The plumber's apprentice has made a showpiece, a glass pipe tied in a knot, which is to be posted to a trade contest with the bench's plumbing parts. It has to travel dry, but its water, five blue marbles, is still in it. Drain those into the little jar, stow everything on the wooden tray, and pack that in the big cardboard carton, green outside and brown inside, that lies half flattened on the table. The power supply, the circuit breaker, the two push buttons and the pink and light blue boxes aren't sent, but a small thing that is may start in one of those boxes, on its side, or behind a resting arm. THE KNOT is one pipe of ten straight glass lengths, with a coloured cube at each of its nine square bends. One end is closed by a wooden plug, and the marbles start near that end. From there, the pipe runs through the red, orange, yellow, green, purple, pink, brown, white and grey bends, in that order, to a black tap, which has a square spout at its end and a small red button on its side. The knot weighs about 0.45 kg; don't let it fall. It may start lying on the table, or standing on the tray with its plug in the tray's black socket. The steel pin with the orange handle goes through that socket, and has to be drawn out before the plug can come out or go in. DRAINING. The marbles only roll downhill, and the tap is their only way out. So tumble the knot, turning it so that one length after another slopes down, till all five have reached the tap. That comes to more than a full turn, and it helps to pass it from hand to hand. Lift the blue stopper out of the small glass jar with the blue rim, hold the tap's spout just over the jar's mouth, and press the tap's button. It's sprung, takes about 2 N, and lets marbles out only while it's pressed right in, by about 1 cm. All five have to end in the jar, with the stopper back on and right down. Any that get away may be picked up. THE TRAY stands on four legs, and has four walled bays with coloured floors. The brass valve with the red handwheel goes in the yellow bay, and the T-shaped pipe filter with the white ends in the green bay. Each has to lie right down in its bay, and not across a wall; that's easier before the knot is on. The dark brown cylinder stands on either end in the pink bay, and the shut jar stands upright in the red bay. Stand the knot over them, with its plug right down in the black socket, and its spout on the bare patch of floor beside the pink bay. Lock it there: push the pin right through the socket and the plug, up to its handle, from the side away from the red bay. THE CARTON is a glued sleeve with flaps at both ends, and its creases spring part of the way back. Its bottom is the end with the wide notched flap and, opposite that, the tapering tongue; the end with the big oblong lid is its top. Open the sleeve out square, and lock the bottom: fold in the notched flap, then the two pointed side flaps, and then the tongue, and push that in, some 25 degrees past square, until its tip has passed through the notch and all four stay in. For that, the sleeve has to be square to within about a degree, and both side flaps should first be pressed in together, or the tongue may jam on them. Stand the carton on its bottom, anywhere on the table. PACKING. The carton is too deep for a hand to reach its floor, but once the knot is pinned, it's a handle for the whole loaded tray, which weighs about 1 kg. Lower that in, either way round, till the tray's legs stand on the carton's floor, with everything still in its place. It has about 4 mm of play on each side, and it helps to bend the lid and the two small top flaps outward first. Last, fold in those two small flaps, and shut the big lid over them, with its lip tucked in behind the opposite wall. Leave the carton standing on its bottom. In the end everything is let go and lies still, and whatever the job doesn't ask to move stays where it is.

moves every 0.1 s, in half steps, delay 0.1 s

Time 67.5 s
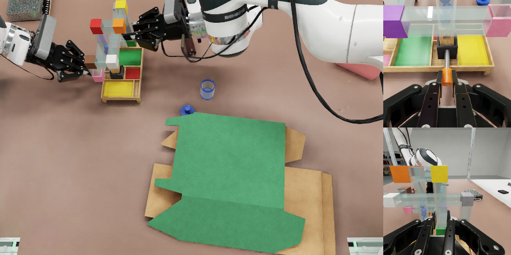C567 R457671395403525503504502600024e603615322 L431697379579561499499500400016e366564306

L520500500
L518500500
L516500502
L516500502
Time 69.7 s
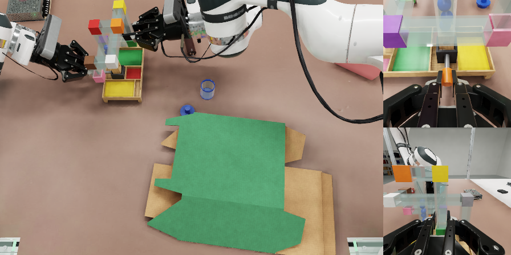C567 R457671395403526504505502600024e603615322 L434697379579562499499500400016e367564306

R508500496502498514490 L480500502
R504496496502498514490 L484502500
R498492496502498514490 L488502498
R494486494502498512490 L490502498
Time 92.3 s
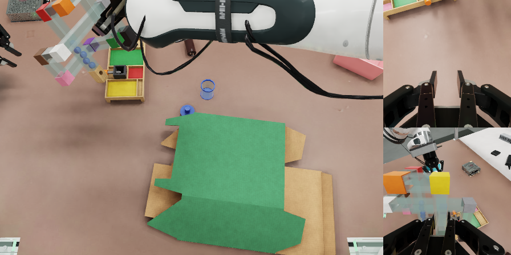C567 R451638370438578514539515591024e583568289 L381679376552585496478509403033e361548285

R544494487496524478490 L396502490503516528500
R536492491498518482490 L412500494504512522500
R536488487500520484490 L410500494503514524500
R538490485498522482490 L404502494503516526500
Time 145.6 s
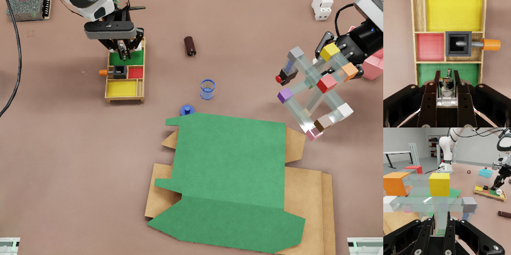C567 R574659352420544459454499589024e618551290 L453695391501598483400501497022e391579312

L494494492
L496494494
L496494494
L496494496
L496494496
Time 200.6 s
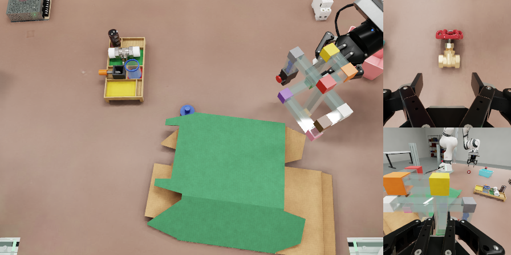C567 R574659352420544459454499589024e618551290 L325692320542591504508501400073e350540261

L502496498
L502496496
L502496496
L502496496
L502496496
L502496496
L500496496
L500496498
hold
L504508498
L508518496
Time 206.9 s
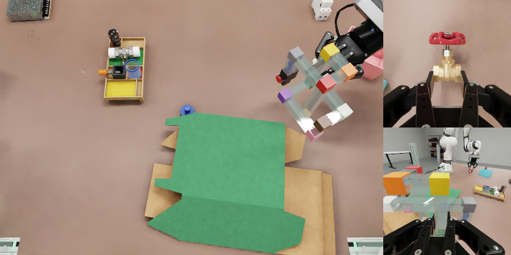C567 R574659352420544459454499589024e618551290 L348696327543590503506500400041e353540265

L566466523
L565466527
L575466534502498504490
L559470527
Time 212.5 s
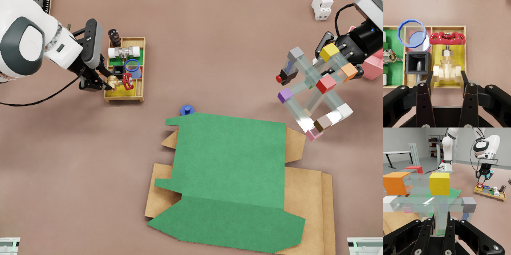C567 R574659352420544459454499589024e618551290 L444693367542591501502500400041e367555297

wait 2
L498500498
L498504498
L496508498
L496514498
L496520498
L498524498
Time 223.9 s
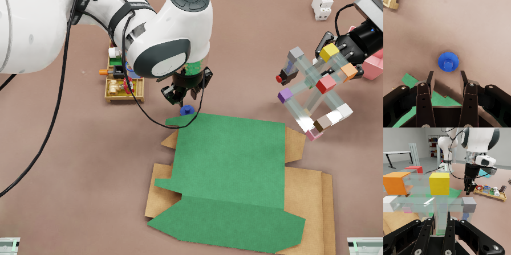C567 R574659352420544459454499589024e618551290 L499692351499600498586502552040e413569291

L502544502
L502540504
L502532504
L502530502
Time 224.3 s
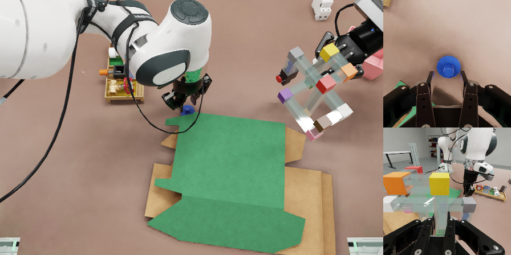C567 R574659352420544459454499589024e618551290 L499698350499600498586502551040e415572293

L504528502
L504526502
L504526504
L504528504
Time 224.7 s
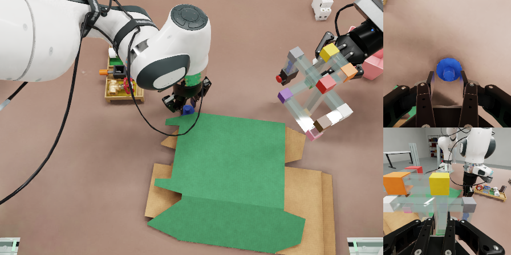C567 R574659352420544459454499589024e618551290 L499701350499600498586502551040e416573293

L504528504
L504524504
L504518504
L504512506
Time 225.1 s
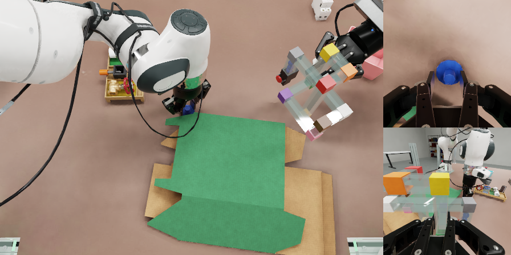C567 R574659352420544459454499589024e618551290 L499703350499600498586502551040e416574294

L504508506
L506506506
L504506504504500498460
L502506500502500498460
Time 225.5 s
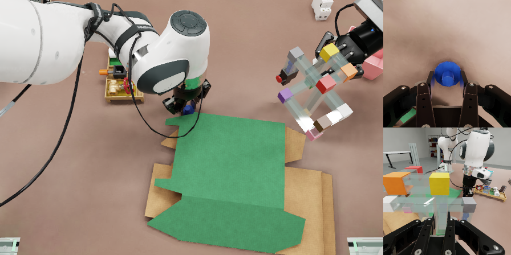C567 R574659352420544459454499589024e618551290 L500704351499600499586501552040e416575294

L500504500502500500460
L498502498500500500475
L496502498500500500483
L496502498500500500483
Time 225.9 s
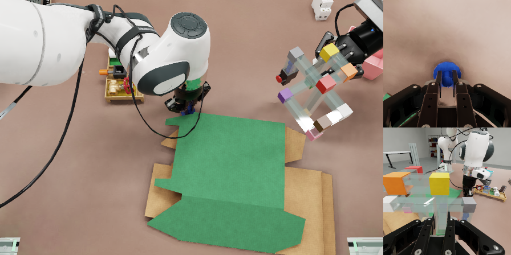C567 R574659352420544459454499589024e618551290 L500704351500600500586500552018e417575294

L496502498500500500483
L496502498
L496502498
L496502498
L496502498
L496502498
L496502498
L496502498
L496502498
L496502498
L496502498
L496502498
L496502498
L496502498
L496502498
L496502498
L496502498
L496502498
R482498502500502500490 L496486498
R462496505500504500490 L496470498
R432492509498508500490 L494444500500498500490
R406490514498512500490 L492418500500496498490
R414490514498512500490 L490416498
R412490512498514498490 L480402496496488496490
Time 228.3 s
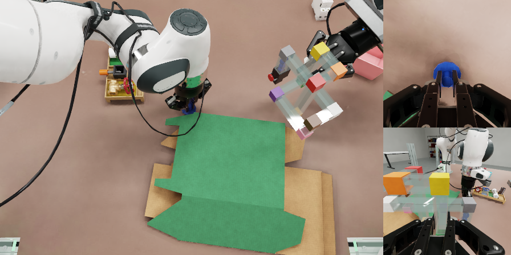C567 R565659353419543460455498589024e616551289 L501699353501600502585498552018e415572293

R412486514498516500490 L472394491494482494490
R416486516498518500490 L470396489492480494490
R414484512496518500490 L462392489490476490490
R412486510496518500490 L460390487490472488490
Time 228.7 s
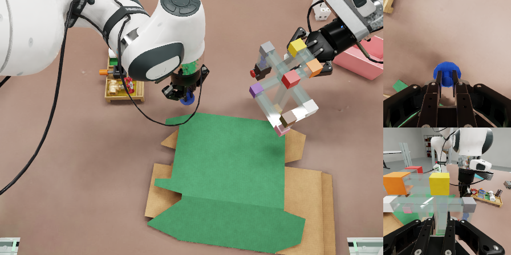C567 R553657355418543463458498591024e613550288 L499687355504600503580495559018e411565290

R412486510496518500490 L458390487490470486490
R406486512496518500490 L446396491488468484490
R402486512496518500490 L438404495488466480490
R410486512496518500490 L440420495490468482490
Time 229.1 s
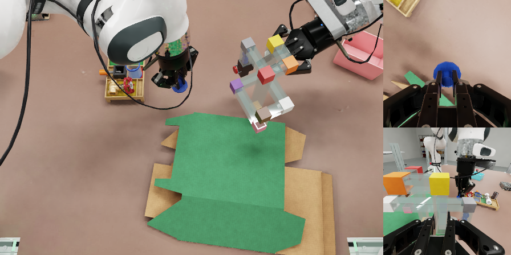C567 R540656356416543468463498593024e611550286 L492675357511599502570491571018e404557286

R412486514496518500490 L430440502490468482490
R412486518496518500490 L424456504490468480490
R414486520496518500490 L424466506488470480490
R412486522496516500490 L420472510488470480490
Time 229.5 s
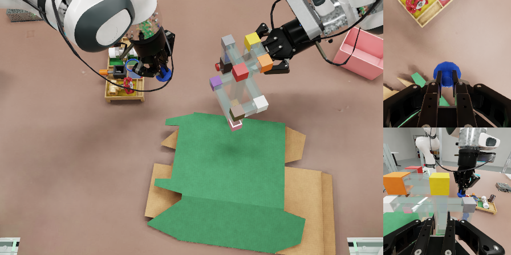C567 R528655357414543472468498595024e608550284 L481669362518598502555488583018e396552283

R410486522496516500490 L418474512490472480490
R408488522496516500490 L420474514490474480490
R430494520496514500490 L444474503492484484490
R429498522496514500490 L444474503492486482490
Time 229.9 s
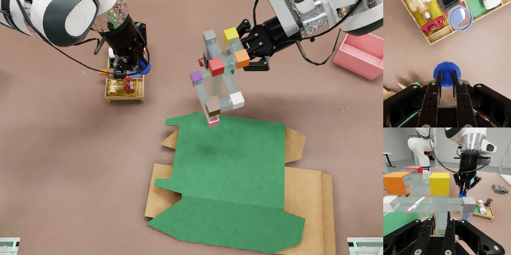C567 R517652358413542476472498596024e605550283 L467669367524597501539489591018e390549281

R425500524494516500490 L446472507492484480490
R415502528494516500490 L436472513492480478490
R429506524494514500490e480516516 L450474509494486484490
R425508524496512500490e476520515 L446474511492486484490
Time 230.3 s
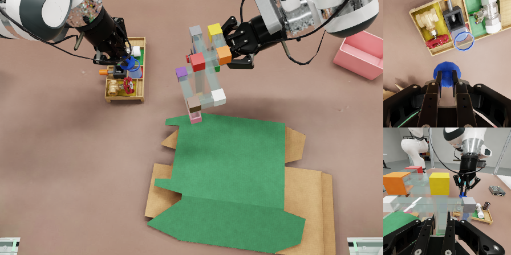C567 R508650359412542479476498597024e603551282 L457669370530595501527490596018e386547281

R421508526496514500490 L446472513492484482490
R415504532494516502490 L438472517490480478490
R431504531494514500490 L452472509492486482490
R425504530494514500490 L448478511492486482490
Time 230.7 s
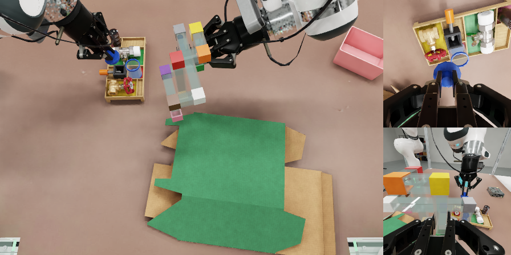C567 R498649360411542482479498598024e600552283 L446670375536593502515492599018e382546281

R417504530494516500490 L448482511490484480490
R409504530496516502490 L446486513488484478490
R395504528496518502490 L446500513488486480490
R389506528494518502490 L454512513490488482490
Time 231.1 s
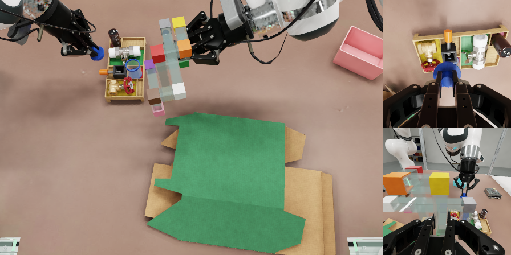C567 R489648362410541486484498599024e597554283 L435671378541591502503496600018e379546282

R397508528494516500490 L472518511492492482490
R395508528494516500490 L494528508494496484490
R395508532494518502490 L508534506496500486490
R407508530494516502490 L516528506498502488490
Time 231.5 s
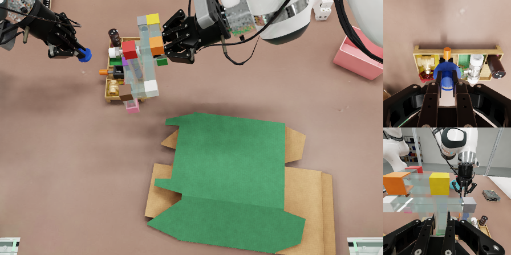C567 R476647363409541490489499599024e591558284 L428676379544590501496501600018e377547285

R413518528494516502490 L522514510502504488490
R423528528494514502490 L524498513504504490490
R437530527496514502490 L524486513504504490490
R451538525496512502490 L526480513504506490490
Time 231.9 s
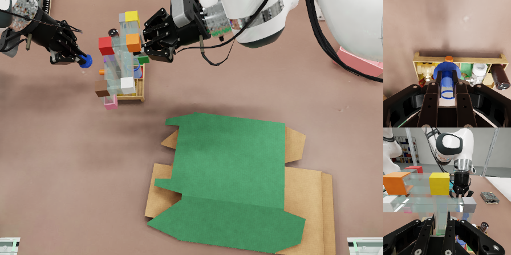C567 R466647365409540493492499600024e587562285 L428681378544590501495501600018e377549287

R464542521496512502490 L526480511504506490490
R472540519496510502490 L526480511504506490490
R476538517496508502490 L524482511502504490490
R478528516498508502490 L518484508502504492490
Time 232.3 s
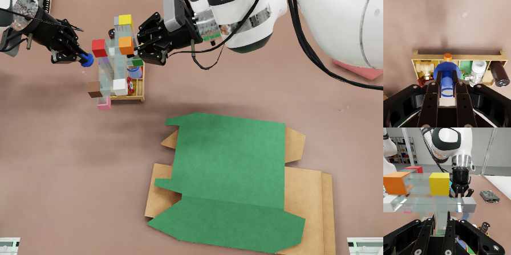C567 R463652366409540494494500600024e584565286 L430679379546589502497500600018e377549287

R480526514498508502490 L510490504
R482526514498508502490 L502496500
R484530514500506502490
R484532514500506502490
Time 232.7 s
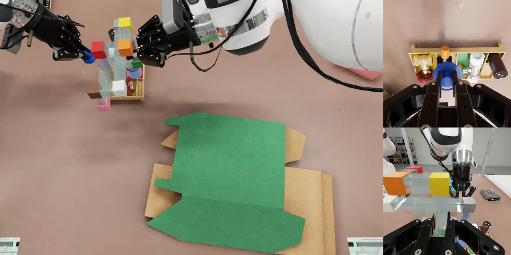C567 R463653366409540494494501600024e583566287 L431678380548587502498499600018e377549287

R484528514500506502490
R484524514500506502490
R486518512500506502490
R486514512500506502490
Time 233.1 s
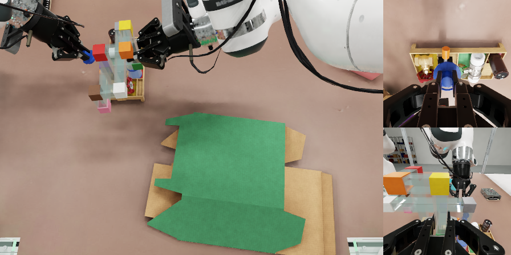C567 R463655366409541494494501600024e582567287 L431678380549587501498500600018e377549287

R486512512500506502490
R486512512500506502490
R488512510500506502490
R492512508
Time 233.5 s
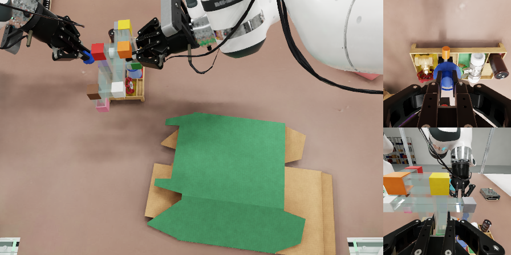C567 R461656367408540496496501600024e582568288 L431678380549587501498500600018e377549287

R496508506
R500502504
R502496504
R502494502
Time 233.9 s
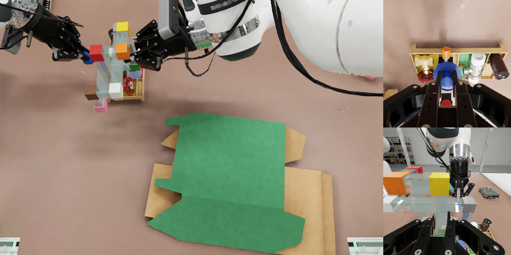C567 R460658367408540497497501600024e581569288 L431678380549587501498500600018e377549287

R502494500
R504496498
R504498498
R502498496
